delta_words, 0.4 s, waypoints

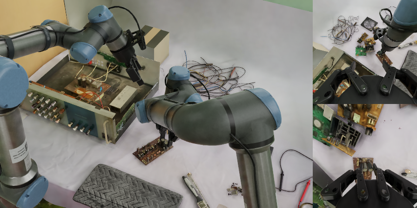R 38 1274 1181, -13 99 -11, 68 0 -74, 37. L -58 1056 1302, 43 90 6, 13 0 -99, 88. Camera 1307, 0 68 74, 100 0 0

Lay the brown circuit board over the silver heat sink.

R right 1 up 27 near 1 tipaway 0 close 37 L right 0 close 1
